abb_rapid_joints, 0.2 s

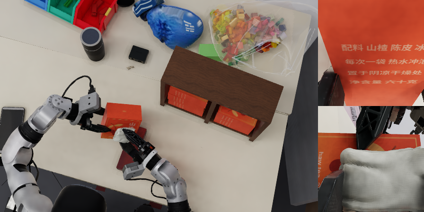R joints -24 -32 12 -13 -19 -29 31, 281 2 165, 39 92 3, 31 -16 93, 57. L joints -64 54 -26 3 -47 62 -60, 314 64 145, 14 -81 -56, -89 -35 29, 49. Camera 42 -174 1392, 28 8 -96, 30 -95 0
T_ROB_R: MoveAbsJ [-23.5,-31.6,12.4,-12.6,-18.8,-28.7,30.6], vmax, fine, tool0;
T_ROB_R: g_MoveTo 56.5;
T_ROB_L: MoveAbsJ [-63.6,54.4,-26.3,3.3,-47.2,61.8,-60.1], vmax, fine, tool0;
T_ROB_L: g_MoveTo 48.7;

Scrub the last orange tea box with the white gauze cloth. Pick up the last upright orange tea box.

T_ROB_R: MoveAbsJ [-23.5,-31.6,12.4,-12.7,-18.6,-28.7,30.6], vmax, fine, tool0;
T_ROB_R: g_MoveTo 16.2;
T_ROB_L: MoveAbsJ [-64.3,54.1,-26.0,4.2,-47.5,62.2,-60.2], vmax, fine, tool0;
T_ROB_L: g_MoveTo 6.1;
